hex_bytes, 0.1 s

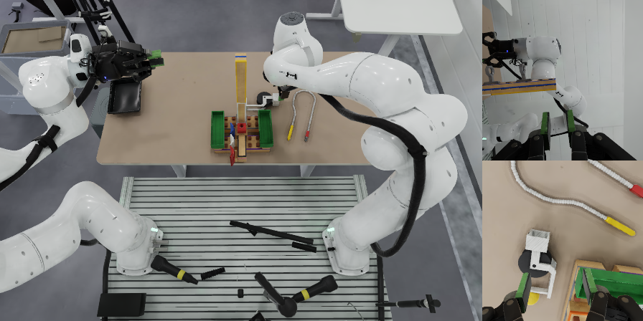R 144 916 713, 1 100 3, 23 2 -97, 63. L -232 590 574, 98 -2 19, -1 -100 -1, 20. Camera 1043, -1 91 41, 100 1 0

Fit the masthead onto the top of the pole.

8107C28747F07FE8773CF800800800800800800C22
